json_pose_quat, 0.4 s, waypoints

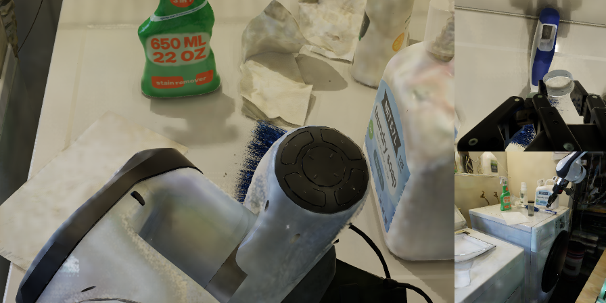R 556 -75 64, 39 11 -91, -29 96 -1, 33. Camera 83 -93 756, 66 9 -74, 15 -99 1
{"arm": {"position": [0.556, -0.075, 0.064], "rotation": [0.208, -0.142, 0.967, 0.027], "gripper": 0.033}}

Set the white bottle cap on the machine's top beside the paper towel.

{"arm": {"position": [0.553, -0.005, 0.066], "rotation": [0.208, -0.250, 0.944, 0.054], "gripper": 0.000}}
